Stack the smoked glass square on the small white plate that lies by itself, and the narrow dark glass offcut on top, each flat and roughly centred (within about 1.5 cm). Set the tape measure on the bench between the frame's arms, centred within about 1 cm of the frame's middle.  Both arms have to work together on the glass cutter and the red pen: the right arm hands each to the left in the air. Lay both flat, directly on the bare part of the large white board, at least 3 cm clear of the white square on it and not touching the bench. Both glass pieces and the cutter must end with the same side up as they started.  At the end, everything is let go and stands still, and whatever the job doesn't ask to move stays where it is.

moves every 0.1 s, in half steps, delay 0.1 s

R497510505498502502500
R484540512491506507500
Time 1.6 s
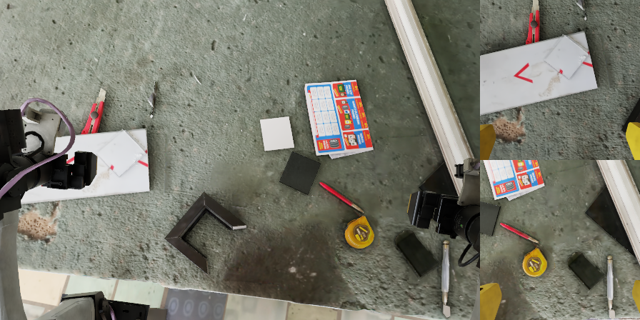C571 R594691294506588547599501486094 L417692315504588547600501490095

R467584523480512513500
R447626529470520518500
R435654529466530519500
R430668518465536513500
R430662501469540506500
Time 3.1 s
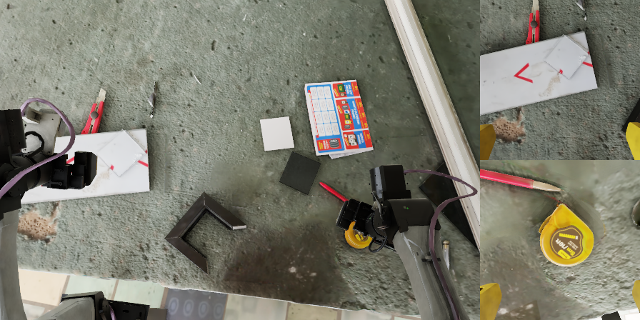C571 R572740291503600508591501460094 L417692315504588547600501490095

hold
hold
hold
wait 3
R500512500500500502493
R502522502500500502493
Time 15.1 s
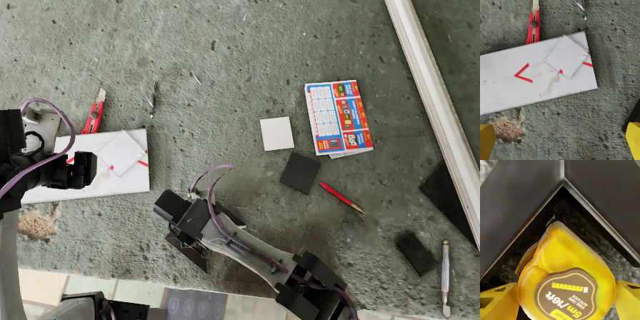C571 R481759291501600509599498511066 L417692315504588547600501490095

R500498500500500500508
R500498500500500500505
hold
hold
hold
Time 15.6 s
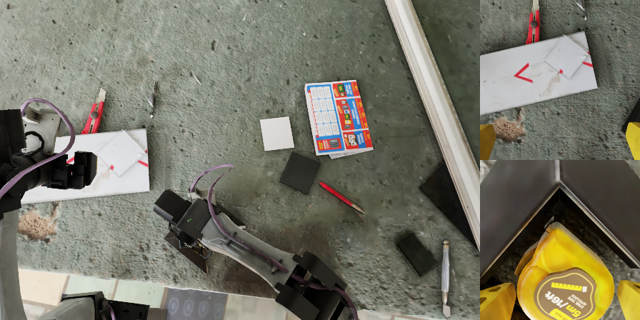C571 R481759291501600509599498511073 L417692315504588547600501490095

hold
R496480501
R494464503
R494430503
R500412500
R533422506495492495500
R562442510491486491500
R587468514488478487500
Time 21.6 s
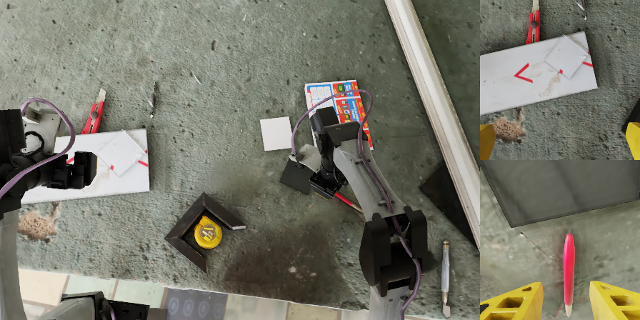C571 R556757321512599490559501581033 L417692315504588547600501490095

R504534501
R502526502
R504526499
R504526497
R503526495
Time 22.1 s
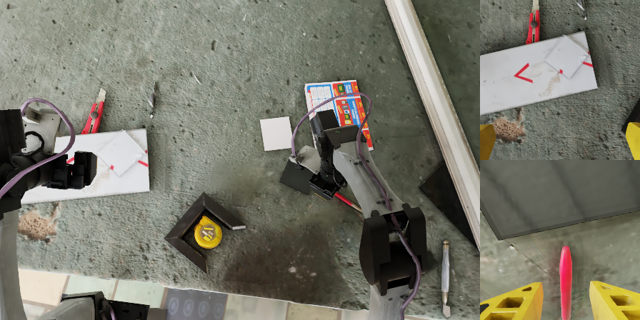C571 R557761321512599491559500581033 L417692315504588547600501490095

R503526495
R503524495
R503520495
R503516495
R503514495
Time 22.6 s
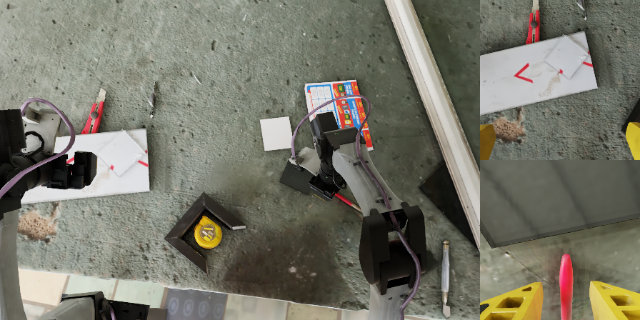C571 R557763321512599491559500581033 L417692315504588547600501490095

R503514494
R503514494
R503510495
R502504500
hold
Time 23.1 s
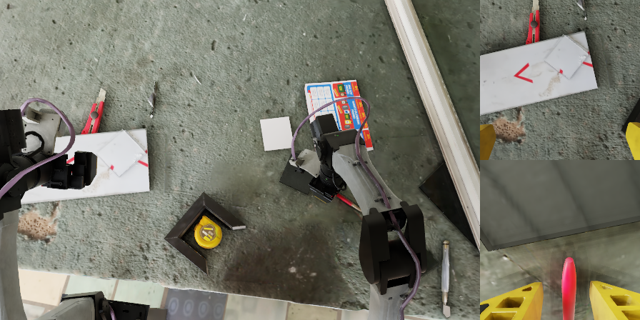C571 R557764321512599490559501581033 L417692315504588547600501490095

hold
hold
hold
R500500498500502500467 L508504499500500500460
R500500498500502500467 L516508496500500500460
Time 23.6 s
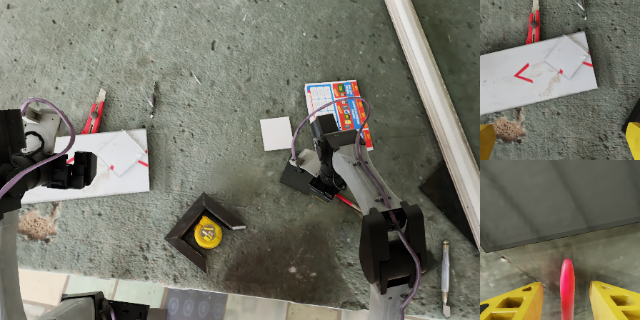C571 R557765321512599491559501581024 L417692315504588547600501490086

R500500500500502500487 L527516492502504500465
R500500500500502500493 L537518489504504499486
R500500500500500500493 L545516488508508497493
R500500500500500500493 L549516489512512496500
L551518491513516494500
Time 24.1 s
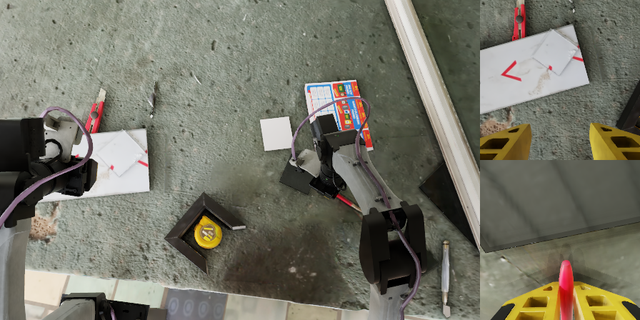C571 R557765321512599491559501581008 L424697313507589546599500484042

L554520493513518494500
R500480502 L558518494515520492500
R499462506 L560516496515522490500
R497434505500510500493 L562516496515524490500
R493408505502518500493 L562516498515524488500
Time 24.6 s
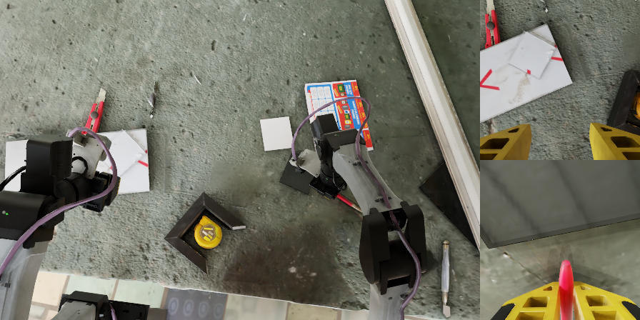C571 R557763321512599490559501581008 L433703309515586548596499471042

R494424499500516500493 L546508500513518490500
R488434489498528500493 L548508499513518490500
R482442484498540500493 L552508499513520490500
R470442486500550502493 L564516493513524490500
R464446487502556502493 L565518491513524488500
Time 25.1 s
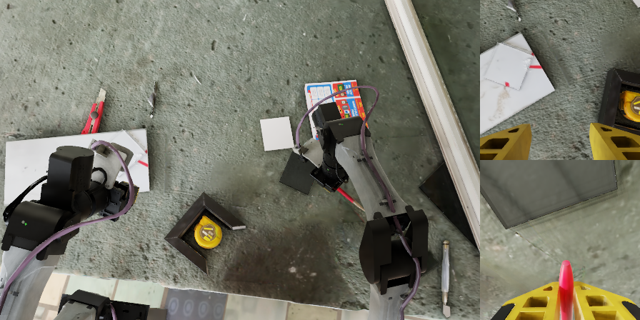C571 R557753322512599488571500571008 L443708308524583549591498459042

R455454482500558502493 L565516491515524488500
R449458481500560502493 L566514493514524486500
R447464481500560502493 L566512495514524486500
R447470483500562502493 L566512495514524486500
R447474483500562502493 L568514495514524486500
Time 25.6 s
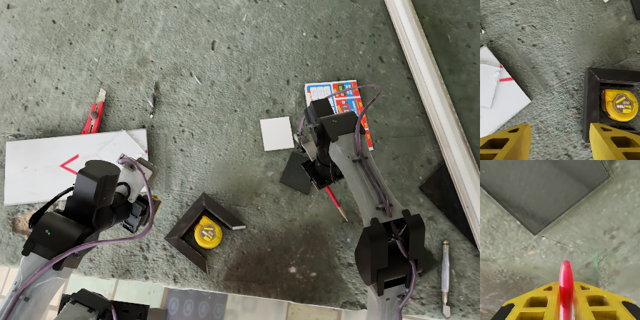C571 R550747320508599486590499543008 L454715304535580548583497444042

R446478485501562504493 L568512493514526486500
R444480485501562504493 L568512493514526486500
R444480487500562502493 L568510493514526486500
R444480487502564502493 L568510493516526486500
R444480489502564502493 L570510493516526484500
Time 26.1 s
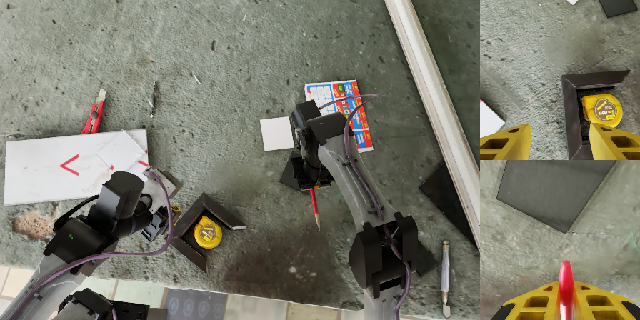C571 R542746317503599484600498509008 L465721302545577545573497432042

R446484487500564502493 L570510493516528486500
R446482489503562504493 L570510493516528486500
R444480491503562504493 L570510493514528486500
R442480492505562503493 L568514493513528488500
R442478492505562503493 L564512493513524488500
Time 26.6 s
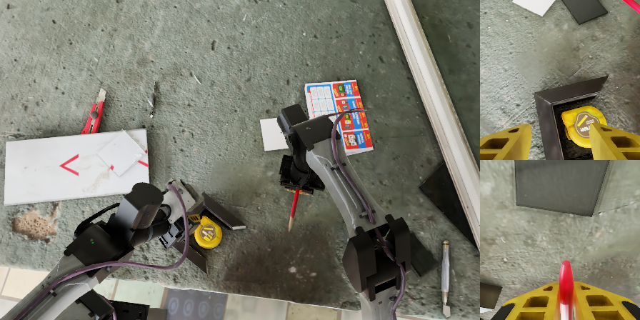C571 R533745315498599483596497473008 L476727299556572542562497422042

R443476494506562503493 L560508494513522488500
R445474493506562503493 L554506493511518488500
R445474493506564503493 L550504495509516491500
R446472491506562503493 L544502494507512491500
R448470491506560503493 L540502495507510493500
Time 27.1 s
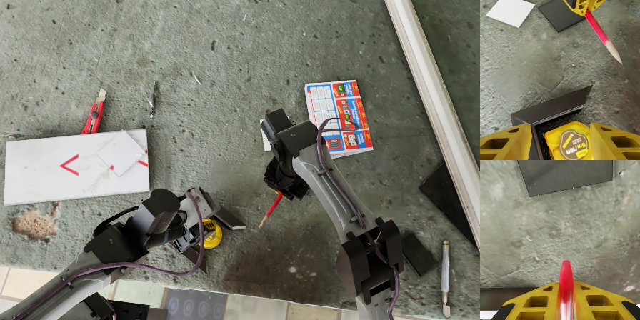C571 R525745313494599485580496441008 L484731297562569538553499416042

R450468491506556503493 L532502496505506493500
R455466492509552505493 L528502498505504495500
R467466494509538505493 L518500502
R471464496509530505493 L512500502
R471464498509522505493 L506498503
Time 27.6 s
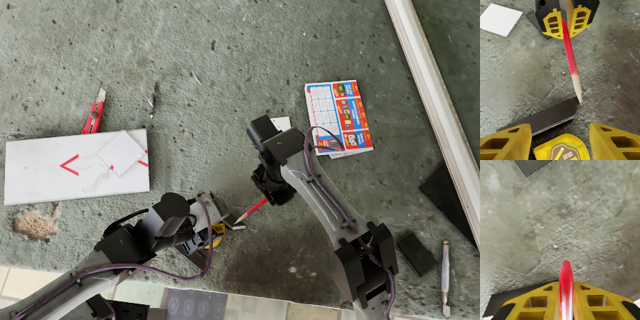C571 R518746311491599487560495420008 L489732296564567537550500413042

R471466498509520505493 L506500501
R471464498509516505493 L506500501
R469464498509512507493 L506500501
R470464500509508507493 L504500501
R470462500511506507493
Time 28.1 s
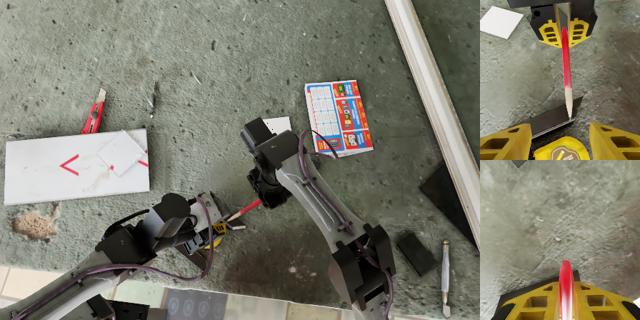C571 R515745310491599487551494414008 L489731296565566537550500413042

R474462503511504507493
R480466505509502507493
R485466506509502507493
R485466506509500507493
R487468506509500505493
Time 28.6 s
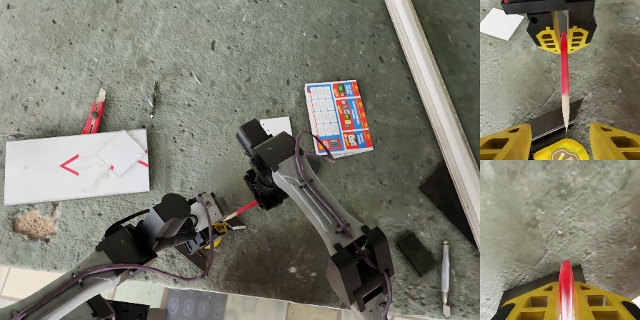C571 R513745309490599488549494413008 L490731296565566538550500413042

R487468506509500505493
R488472502507500505493
R494480497
R497484496
R500490498
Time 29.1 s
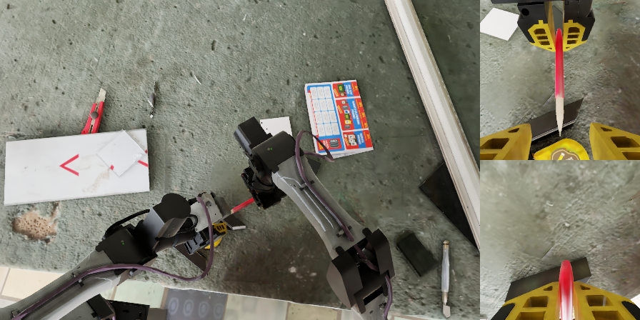C571 R511742310488599491549498413008 L490731296565566538550500413042

R502496498
hold
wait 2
L509506505
L518514512
L529520518
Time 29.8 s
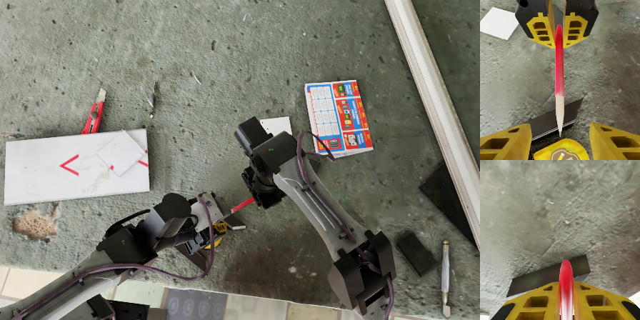C571 R511741310488599492549499413008 L490732296565566537550500413042

L535518523
L533506524503498494500
L532496524505498493500
L530490524507498491500
L527488523507498493500
